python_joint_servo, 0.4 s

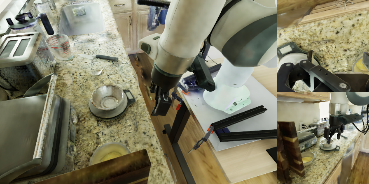R joints 0 -29 17 -158 3 138 27, 387 91 168, 14 -8 -99, 25 97 -4, 86. Camera 509 365 556, -17 -64 -75, -97 25 0
arm.servo_j([-0.001, -0.498, 0.294, -2.754, 0.048, 2.408, 0.478])
arm.gripper.move(0.086)

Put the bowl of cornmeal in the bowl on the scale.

arm.servo_j([0.039, -0.344, 0.160, -2.691, 0.247, 2.518, 0.339])
arm.gripper.move(0.063)
